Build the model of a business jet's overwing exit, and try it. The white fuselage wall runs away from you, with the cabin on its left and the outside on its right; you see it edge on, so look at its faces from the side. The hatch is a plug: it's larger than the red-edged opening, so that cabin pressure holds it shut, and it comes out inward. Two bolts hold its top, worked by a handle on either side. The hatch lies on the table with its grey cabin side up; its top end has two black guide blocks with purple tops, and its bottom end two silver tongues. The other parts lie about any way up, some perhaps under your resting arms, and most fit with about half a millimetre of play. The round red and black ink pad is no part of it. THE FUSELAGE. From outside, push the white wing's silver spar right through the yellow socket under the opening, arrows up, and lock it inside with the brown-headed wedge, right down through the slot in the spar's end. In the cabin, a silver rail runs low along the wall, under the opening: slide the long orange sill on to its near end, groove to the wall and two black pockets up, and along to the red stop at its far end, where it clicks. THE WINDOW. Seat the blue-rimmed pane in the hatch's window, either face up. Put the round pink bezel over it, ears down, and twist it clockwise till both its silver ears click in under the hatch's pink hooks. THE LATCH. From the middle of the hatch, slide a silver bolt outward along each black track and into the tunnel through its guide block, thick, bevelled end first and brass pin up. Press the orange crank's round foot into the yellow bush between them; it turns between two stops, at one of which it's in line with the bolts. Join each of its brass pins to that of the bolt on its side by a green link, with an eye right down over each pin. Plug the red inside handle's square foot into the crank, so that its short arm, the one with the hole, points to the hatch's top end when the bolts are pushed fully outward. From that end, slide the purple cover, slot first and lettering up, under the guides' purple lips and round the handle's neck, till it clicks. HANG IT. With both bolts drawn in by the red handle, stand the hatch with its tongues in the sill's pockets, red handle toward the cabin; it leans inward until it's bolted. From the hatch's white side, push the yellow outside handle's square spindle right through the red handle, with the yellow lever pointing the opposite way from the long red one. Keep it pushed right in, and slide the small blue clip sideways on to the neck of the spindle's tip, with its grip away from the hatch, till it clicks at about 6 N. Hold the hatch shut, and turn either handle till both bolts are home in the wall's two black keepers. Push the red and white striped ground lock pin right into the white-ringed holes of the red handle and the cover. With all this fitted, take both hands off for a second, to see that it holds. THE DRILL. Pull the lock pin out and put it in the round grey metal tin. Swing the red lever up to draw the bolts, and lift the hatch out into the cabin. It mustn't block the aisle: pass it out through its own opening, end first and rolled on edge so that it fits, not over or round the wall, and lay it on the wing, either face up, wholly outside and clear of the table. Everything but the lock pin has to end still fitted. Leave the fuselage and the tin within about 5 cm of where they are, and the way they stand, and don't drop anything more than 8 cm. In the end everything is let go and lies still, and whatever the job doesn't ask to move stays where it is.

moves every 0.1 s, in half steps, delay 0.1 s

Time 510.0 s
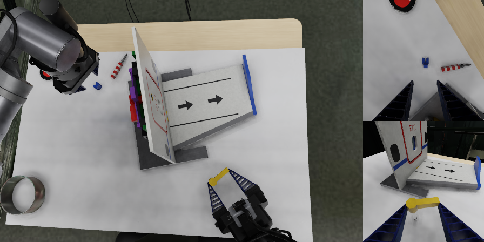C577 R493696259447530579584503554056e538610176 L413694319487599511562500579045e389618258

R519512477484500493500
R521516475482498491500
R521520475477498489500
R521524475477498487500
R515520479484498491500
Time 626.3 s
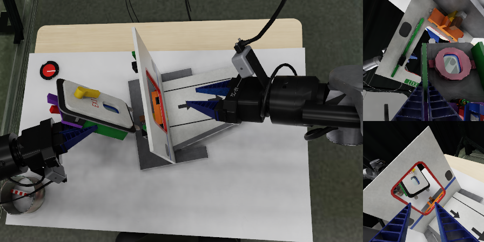C577 R481661297406526524535558573044e557586244 L431664285592522533460554574008e353622203

R497524486477528517500 L491494512475478479494
R493524484477528519500 L493496512475478479494
R491524482477526519495 L495496510475480479494
R491524484479526517495 L495496510475480479494
R489524485479526517495 L495496510477480481494
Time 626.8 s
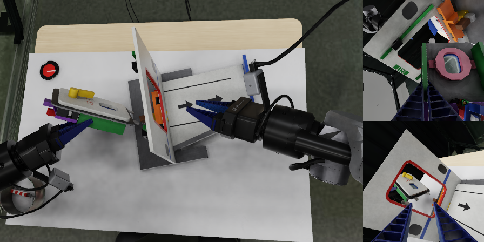C577 R480667295411518542539577550040e557594236 L429663288587515546460576551008e356622197

R487524485477526519500 L497496510477480481494
R487522487477528519500 L497494510475480479494
R487524485479528517500e494534454 L498496508475480479494
R485524485479526517495 L500496506477480479494
R487520487479526519495 L502496506477482479494
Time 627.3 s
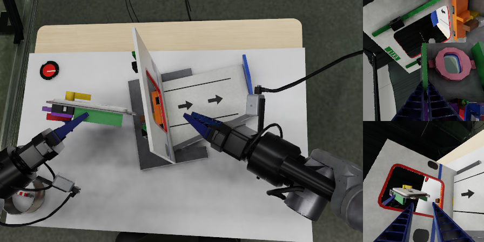C577 R478673292421515560536590524035e556602227 L426662292580511559468591526008e360622192

R492512492487516513500 L504498504485490487494
R492512490489514511500 L504496504487490489494
R492514494487518511500 L502496506483486487494
R489516489485516511500 L502496504485488487494
R492512492487516511495 L502496504487490487494
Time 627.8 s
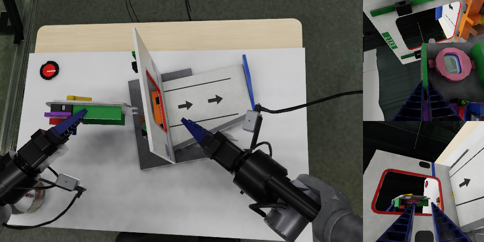C577 R476677290430516570528596506032e553607220 L426661293573511567478597508008e362622188

R492510492489516511495 L502498504485490489494
R490512491489514511500 L504498504487490489494
R494510494490512508500 L504496502490492491494
R494508494490512508500 L504498502490492491494
R494508494490510508500 L504498502492494490494
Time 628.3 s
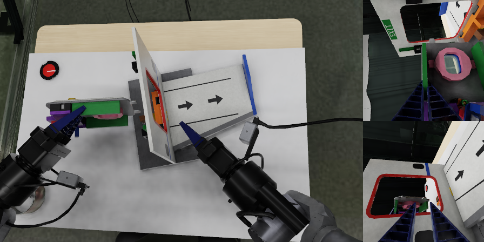C577 R475680288438518577520598494027e551611215 L425661295568513572487599495008e363621185

R494508494492510506500 L502500502492494492494
R496508496492510506500 L502498502492494492494
R494506494492508506500 L504496502492494492494
R494506496494508506500 L504498502492494494494
R494506496494508506495 L504498502492496494494
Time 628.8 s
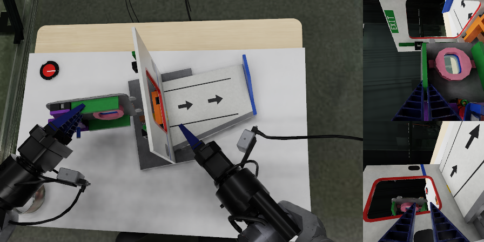C577 R474682287444520580514598485027e549613211 L425661296564514576494599487008e364621184

R496508496492510506495 L504498500492496492494
R496508496492510506500 L504500502494494492494e508500494
R494506494492508506500 L504498502492494492494
R496506496492508506500 L502498502492494492494
R494506496492510506500e487510477 L502498502494494494494
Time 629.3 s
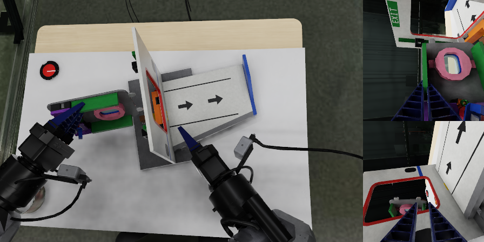C577 R473684286449522583507597478023e547615208 L424661297561516578501598479008e364621183

R494504496496506504500e489508481 L504500500494496496494
L506498498
L506498498
L504500498
hold
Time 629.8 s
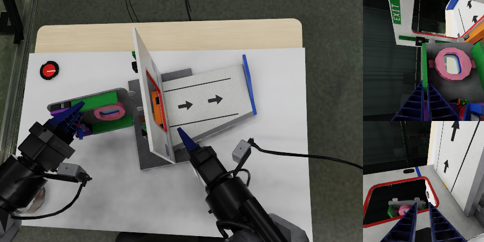C577 R472685286451523584504597476023e546616205 L424661297559517579504597476008e364620183

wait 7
L516500503
L532500506498500500494
L548498508
L556496505
L560496503
L558498505
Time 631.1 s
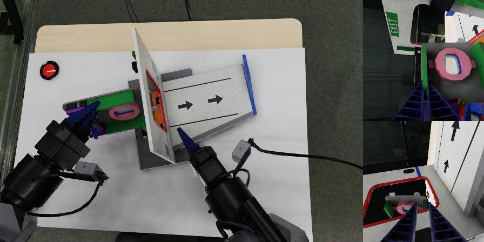C577 R472685286451523584504597476023e545616205 L434661297559518579504597475008e367623185

L556500505
L552500505
L534500504
L526500505
L526502507
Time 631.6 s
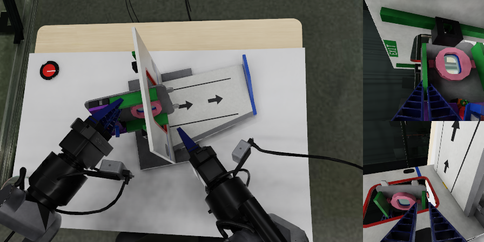C577 R472685286451523584504597476023e545616205 L446661298559518579504597475008e374626187

L528500507
L516500503
L512500503
L514500505
L516500505
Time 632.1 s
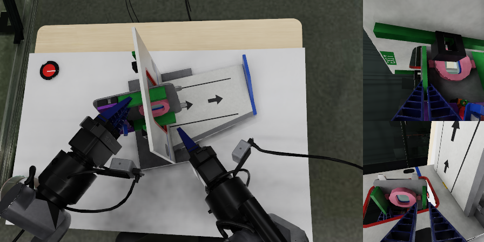C577 R472685286451523584504597476023e545616205 L451661299559518579504597475008e377627188

L514500505
L514502503
L514500503
L510500503
L504500504
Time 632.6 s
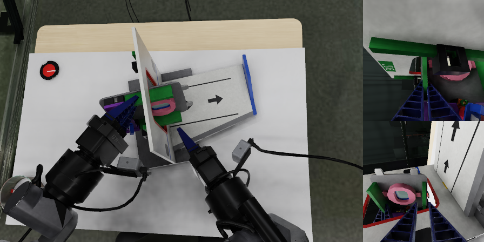C577 R472685286451523584504597476023e545616205 L454661299559518579504597475008e379628189

hold
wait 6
R494504506
R489506513
R487506515498500502500
R489506513
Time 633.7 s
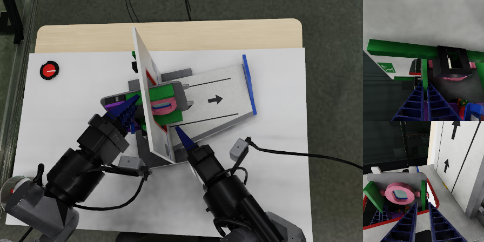C577 R471686287451523584504597476023e544617206 L454661300559518579504597475008e380628189

R489506513
R491504510
R494502508
R494504508
R495504510
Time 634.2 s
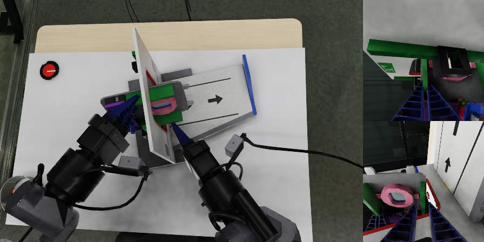C577 R469687289451523584503597475023e542619208 L454661300559518579504597475008e380628189

R495502510
R497502510
R495502510
R496504508
R496502508
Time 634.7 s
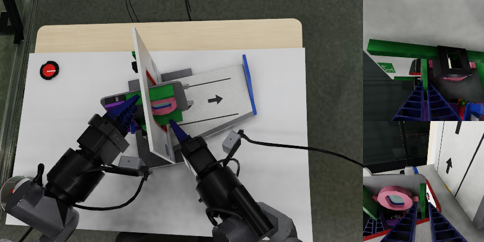C577 R467687291451523584503597475023e541620209 L454661300559518579504597475008e380628189

R496502508
R495502510
R495504510
R495502510
R497502510
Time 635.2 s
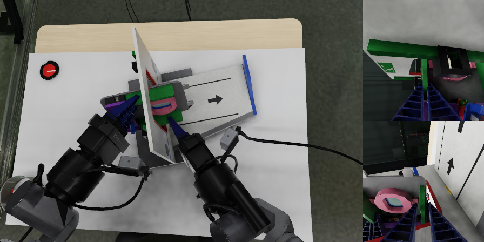C577 R466688293451523584503597475023e540621210 L454661300559518579504597475008e380628189

R498502506
hold
hold
hold
hold
R500500502500498500478
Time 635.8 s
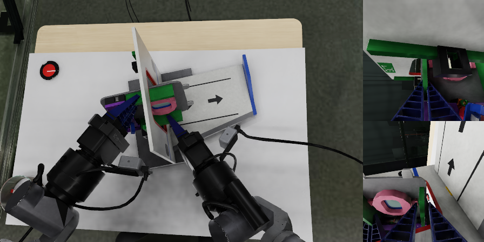C577 R466688294451523584503597475023e539621211 L454661300559518579504597475008e380628189

R500500500500498500478
R500500500500500500490
R502500500500500500493
R502500500500500500493
R502500500500500500493
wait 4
L500500500500500500514
L500500500500500500510
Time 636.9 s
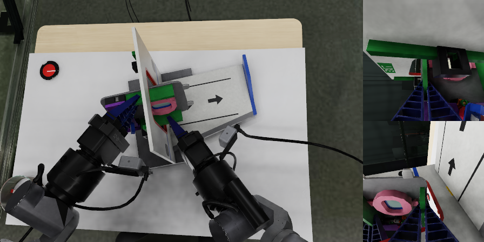C577 R465688294451523584503597475008e539621211 L454661300559518579504597475009e380628189

L500500500500500500507
hold
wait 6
L487498485
L474494469
L468496462
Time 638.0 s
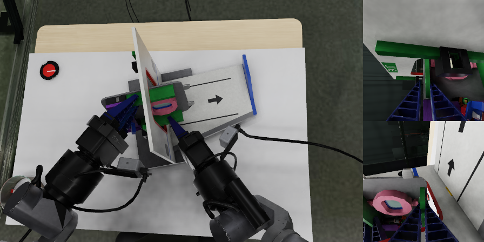C577 R466688294451523584503597475008e539621211 L453660298560517578504597475017e379628188

L474496467
L481496475
L487500487
L487500489
L487500487
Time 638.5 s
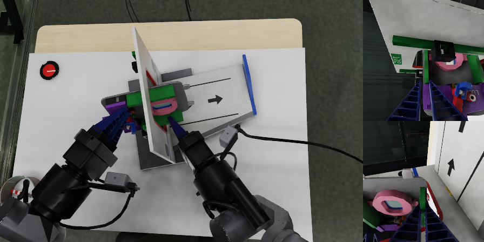C577 R466688294451523584503597475008e539621211 L449658292559517579504597475017e376624181

L487502485
L489500487
L489500487
L489500487
L489502489
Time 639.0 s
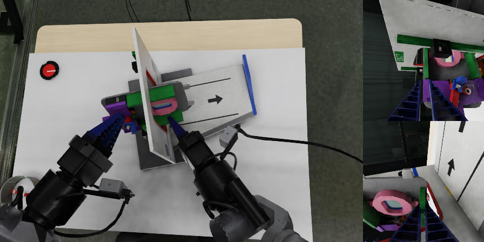C577 R466688294451523584503597475008e539621211 L447658289559517579504597475017e376622178

L494502494
L496502498
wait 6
R504500502 L492500490
R510500505 L485498481
R514500507 L483496477
